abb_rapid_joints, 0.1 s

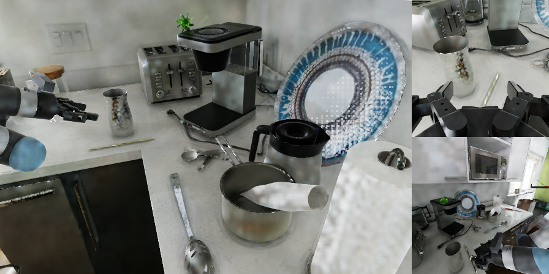R joints -134 -84 134 -201 -107 12, 339 439 153, 78 40 -47, 43 -90 -5, 79. Camera 459 -420 534, 24 82 -52, 95 -30 -3
MoveAbsJ [-134.2,-84.0,134.1,-200.6,-106.5,12.5], vmax, fine, tool0;
g_MoveTo 78.9;

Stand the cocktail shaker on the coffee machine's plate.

MoveAbsJ [-128.5,-69.5,128.3,-221.7,-110.8,6.3], vmax, fine, tool0;
g_MoveTo 85.0;
